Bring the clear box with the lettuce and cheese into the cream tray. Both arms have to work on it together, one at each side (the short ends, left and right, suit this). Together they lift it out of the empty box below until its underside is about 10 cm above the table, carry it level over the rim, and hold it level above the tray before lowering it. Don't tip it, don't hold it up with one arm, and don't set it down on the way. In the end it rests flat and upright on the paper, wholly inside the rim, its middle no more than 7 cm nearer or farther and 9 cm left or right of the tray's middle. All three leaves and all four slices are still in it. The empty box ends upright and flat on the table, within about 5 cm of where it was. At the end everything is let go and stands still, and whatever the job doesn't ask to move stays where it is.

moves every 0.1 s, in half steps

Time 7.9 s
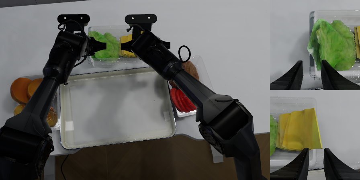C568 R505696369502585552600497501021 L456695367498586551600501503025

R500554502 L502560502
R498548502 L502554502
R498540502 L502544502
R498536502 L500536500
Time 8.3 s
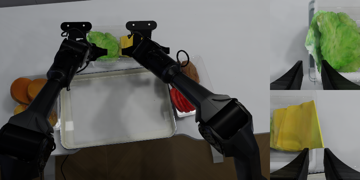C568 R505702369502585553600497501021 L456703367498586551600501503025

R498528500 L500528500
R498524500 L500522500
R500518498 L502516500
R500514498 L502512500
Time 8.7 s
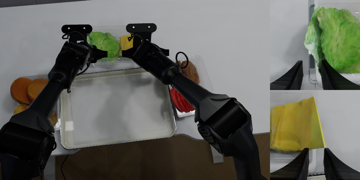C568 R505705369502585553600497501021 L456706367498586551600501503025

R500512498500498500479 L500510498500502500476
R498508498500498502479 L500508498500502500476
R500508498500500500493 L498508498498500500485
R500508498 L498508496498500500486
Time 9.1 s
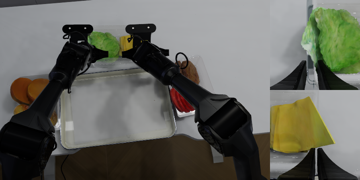C568 R505705369502584554600496503003 L457706367498585552600501502015

R500506498 L498508496498500500486
R500506498 L500508496
R500506498 L500508496
R500506498 L498506496
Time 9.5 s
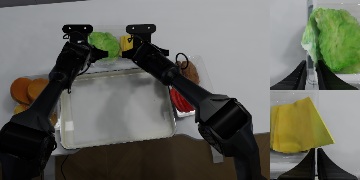C568 R505705369501584554600497503003 L457706367498585552600501502015

R500506498 L498506496
R500504500 L498506496
L498506496
R500504500 L498506496
L500506496
L500504498
L498504498
L498504498
L498504498
L498504498
L500504498
L500504498
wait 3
R500496502 L500496502
R499490506 L499490506
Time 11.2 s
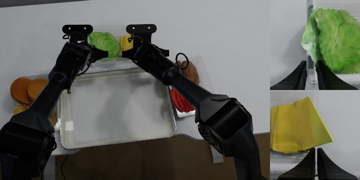C568 R505705369501584554600497502003 L457706368498585552600501502015

R499472508 L499472508
R499456512 L499458512
R499436510 L501434510
R499414508 L501414510
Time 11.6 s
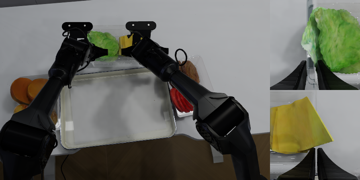C568 R505704370502586551600497500003 L457705368498587549600501503015

R500398500506494501497 L502400502508502499490
R503388494510494501497 L504390496510502497490
R503396472510492501497 L505400472512500497490
R502402454512492501497 L506404454514500499490
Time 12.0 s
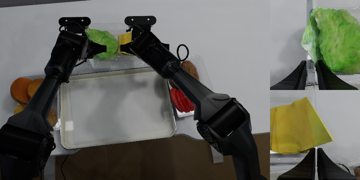C568 R504696366502588548600497501003 L456696364497589545600501504015

R505418428514490501497 L505420424514498499490
R506438408512490501497 L507438404514496499490
R505448396514488501497 L506448388516496499490
R504450394516488501497 L507452384518494498490
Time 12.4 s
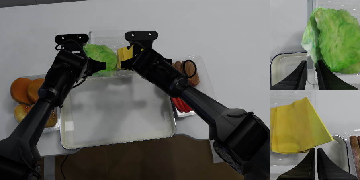C568 R505693349500588547600497504003 L457693345495589544600502508015

R506452392516488501497 L507452384518494498490
R506454392516488501497 L507454384518494498490
R507456400514488501497 L505456396518496498490
R506458410514488501497 L505458404516496497490
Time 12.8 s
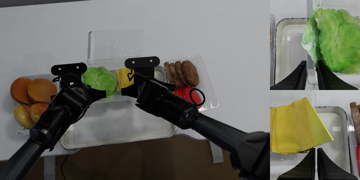C568 R505691330498587549600498509003 L457691323492588546599502513014

R506460430514490501497 L503460428514496499490
R507460446512492501497 L503462446514498497490
R507462468512492501497 L503464468514500497490
R508462481512492499497 L504466482514500497490
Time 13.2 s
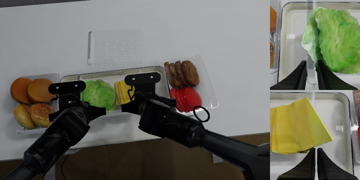C568 R505691320496587549599498511003 L457690313490588547599503515014

R509462495512494499498 L504466498514502497490
R508462501512494499497 L503466506512502497490
R506464505510494501497 L503466510512504497490
R506464505510494501497 L503466510512504495490
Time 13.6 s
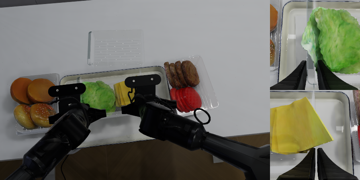C568 R505691319496587550599498511003 L457690312490588547599503515014

R508464505510494499497 L505466511512504495490
R508464505510494499498 L505468511512504495490
R506468505510494499497 L503472510510502497490
R505478507508496499498 L503478510508502499490
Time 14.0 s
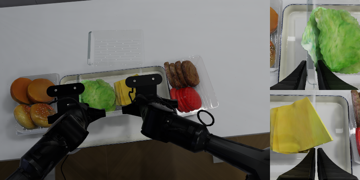C568 R505687319494585553599499512003 L458688312491586550599501515014

R504486504 L501484508506502499490
R502494502 L502492504
L500496502
hold
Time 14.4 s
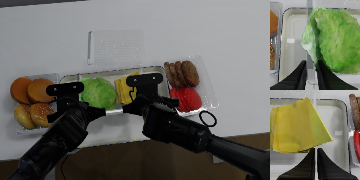C568 R505686320494584554599499513003 L458687312492585551599501514014

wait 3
R502512500 L502510502
R502522500 L502520502
R500544500 L502542500
R500568498 L498562500
R500584498 L496578498
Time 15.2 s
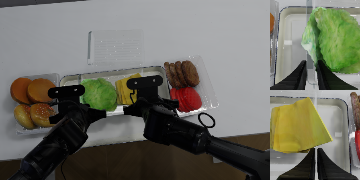C568 R506690320493583555599499514003 L458692313493584553599499513014

R500594498 L498586498
R502588498 L498584498
R502582498 L498578498
R502570496 L498566498
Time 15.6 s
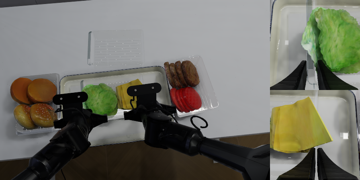C568 R505701320493583555599499514003 L458703313493584554599499513014

R502562496 L496558496
R502552496 L496546496
R503546494 L497540494496496502490
R505538494494504499498 L497532494496496502490
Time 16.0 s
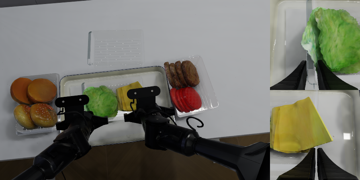C568 R505706321493583556599499514003 L458708313493584554599499513014

R505534494494504499498 L497530494494496501490
R505530492494504499498 L497524494494498501490
R505528492494504499498 L497520494494498501490
R505524494494504499498 L497518494496498502490
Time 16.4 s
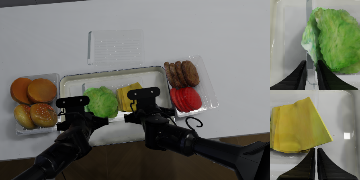C568 R505708321493583556599499514003 L458709313493584554599499513014

R505524494 L497518494496498504490
R505524494496504500517 L497518494496498502514
R505522494496502500517 L497516494496496502511
R503516494496502500512 L497512494496496502507
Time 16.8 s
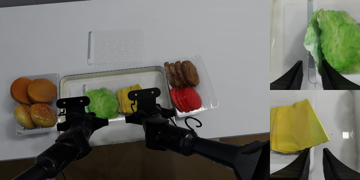C568 R507709321495583555599497514018 L458710313493584553599501513025

R498510496 L498508496
R498506496 L498504496
R496504496
R496502496
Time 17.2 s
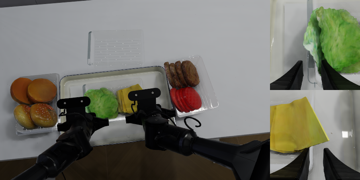C568 R507710320495584555599497514019 L458711313492585553599501513024

R498502496
R498502498
hold
hold
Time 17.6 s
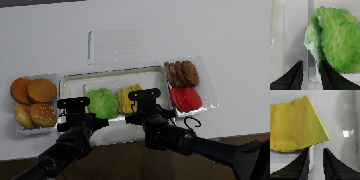C568 R507710320495584554599497513019 L458711313492585553599501514024

R500488496 L500490496
R501478492 L501478492
R502450480 L504450482500504500500
R501420470502496500500 L504422474502506500500
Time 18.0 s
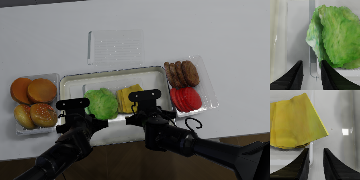C568 R507708318495585553599497513019 L457708310491586551599502514024

R509400467504486502500 L501404468504516498500
R517394465502474502500 L493398465504526498500
R522412476502472500500 L486414473502530498500
R524430484502474500500 L486432481502528498500
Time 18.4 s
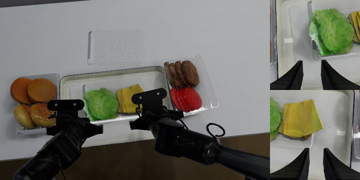C568 R509694313488585552597498525019 L456695305498586551600501502024

R515454493502484500500 L491456493504518498500
R508472499502492500500 L496472500504510498500
R506482501 L500480504506504499500
R504484502 L499482506506502499500
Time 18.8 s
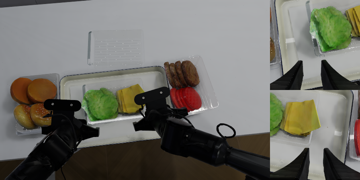C568 R510692312486585551595498530019 L455693303500587550600502497024

R504484502 L501482506506502497500
R504484502 L499482506506502499500
R502486502 L501484506
R500490502 L502490504
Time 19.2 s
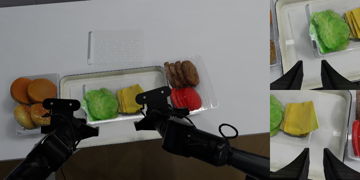C568 R511691312486584552595498530019 L455691304501586552600501496024

R498494502 L500496502
hold
hold
hold
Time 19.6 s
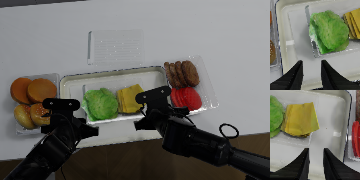C568 R511690312486584552595498530019 L456690304502585552600501496024

hold
hold
hold
hold
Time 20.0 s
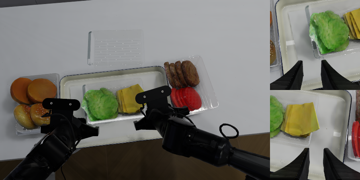C568 R511690312486584552595498530019 L455690304501585552600501496024

hold
hold
hold
hold
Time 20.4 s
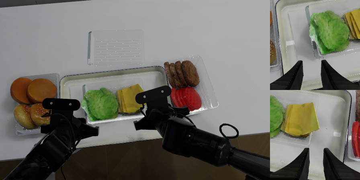C568 R511690312486584552595498530019 L455690304501585552600501496024

hold
hold
hold
hold
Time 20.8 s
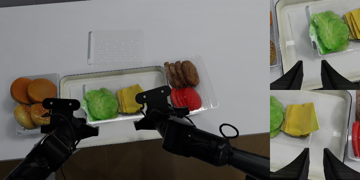C568 R511690312486584552595498530019 L455690304501585552600501496024

done
